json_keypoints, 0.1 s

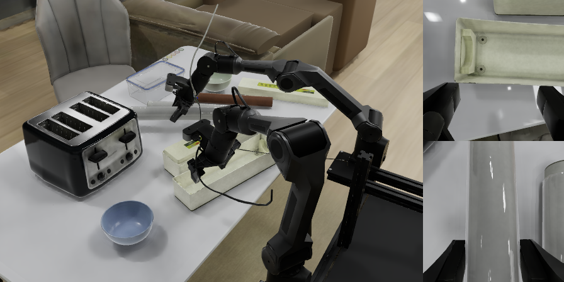R 587 -100 61, 44 28 -85, 53 -85 0, 43. L 293 145 122, 34 -10 -94, -29 -96 0, 71. Camera -233 948 939, 43 -67 -60, -84 -54 0
{"right": {"points": [533.9, -132.9, 163.3, 570.0, -72.9, 60.9, 603.3, -126.4, 60.6]}, "left": {"points": [252.8, 156.5, 234.2, 279.9, 101.2, 121.7, 306.2, 188.0, 121.8]}}

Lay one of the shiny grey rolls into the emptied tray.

{"right": {"points": [503.2, -170.4, 223.5, 547.2, -111.5, 125.9, 573.3, -148.8, 125.9]}, "left": {"points": [252.7, 156.2, 234.3, 280.2, 100.4, 122.2, 306.3, 186.9, 121.9]}}
